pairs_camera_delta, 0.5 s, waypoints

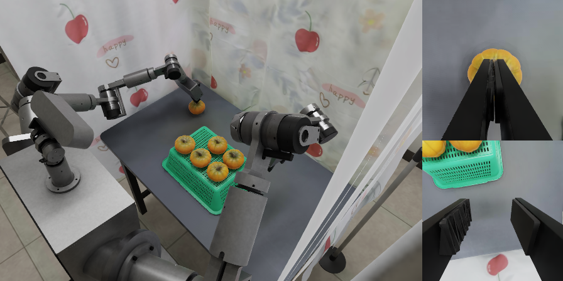R 213 75 1025, -11 50 86, 82 -45 37, 47. L -71 -198 1465, 30 41 86, 65 58 -50, 1. Camera 1065, 0 -65 -76

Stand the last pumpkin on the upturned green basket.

R: position x=+0 y=+0 z=+0 grip=-1 | L: position x=+0 y=-38 z=-73 rotation rx=-0.6 ry=-0.4 rz=+0.0 grip=-1
